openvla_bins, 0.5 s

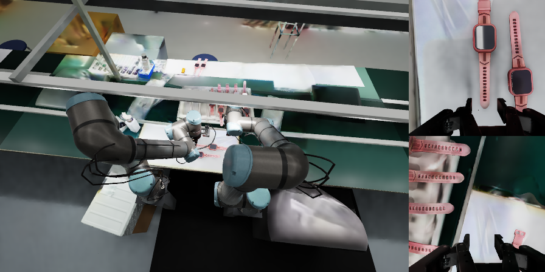R 150 -32 1129, -2 45 89, 15 89 -44, 45. L -59 46 1132, -3 46 89, -13 88 -46, 46. Camera 1058, 2 -47 -88

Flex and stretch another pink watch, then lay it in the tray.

127 175 126 125 142 156 133 128 128 128 128 128 128 134
